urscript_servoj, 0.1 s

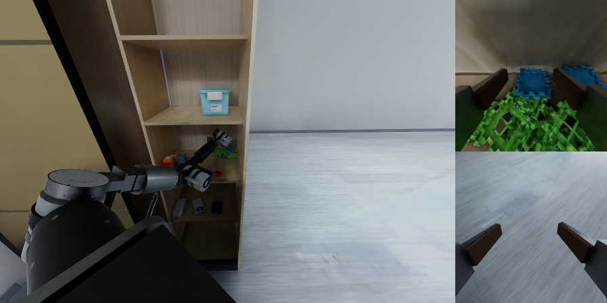R joints 111 -76 -85 -78 17 52 -8, 703 -486 -210, 75 -1 -66, -2 -100 0, 74. L joints -147 -79 90 -42 21 60 -37, 903 793 37, 56 48 -68, 65 -76 0, 58. Torso joints 494. Base. Head 40 29. Camera 113 35 584, 67 57 -48, 64 -77 -1
servoj([1.9307, -1.3317, -1.4872, -1.3573, 0.3034, 0.9011, -0.1423]) # right
rq_move(0) # right
servoj([-2.5578, -1.3762, 1.5709, -0.7412, 0.3615, 1.0462, -0.6483]) # left
rq_move(56) # left
set_torso([0.494])
set_base([0.000, 0.000, 0.0000])
set_head([0.6987, 0.4993])

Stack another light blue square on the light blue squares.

servoj([-2.6169, -1.3735, 1.5914, -0.6219, 0.3488, 1.0278, -0.6549]) # left
rq_move(52) # left
set_base([0.000, 0.000, 0.0005])
